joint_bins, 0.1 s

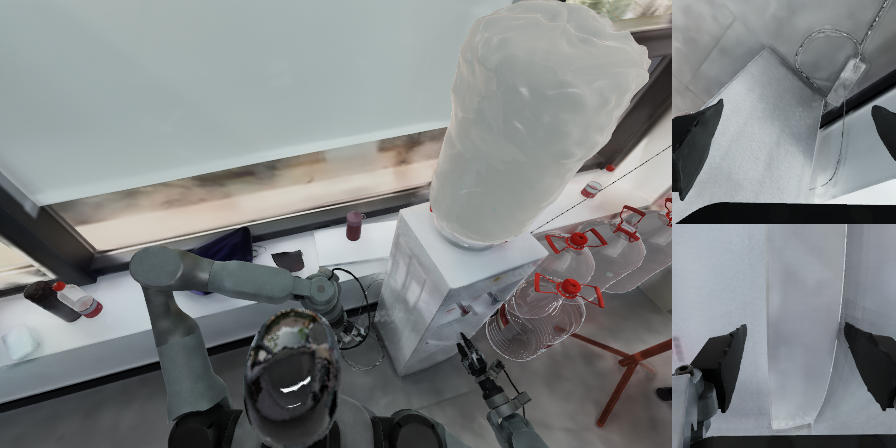R joints -134 24 52 90 137 -20 -62, 329 -479 448, 93 38 0, 0 -1 -100, 61. L joints 117 68 -106 -119 -10 -23 57, 278 -86 570, 1 -28 -96, 48 84 -24, 92. Camera -65 -62 1529, 64 3 -77, 4 -100 0

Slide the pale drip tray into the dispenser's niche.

122 131 133 127 125 125 125 236 128 128 128 128 128 128 128 254
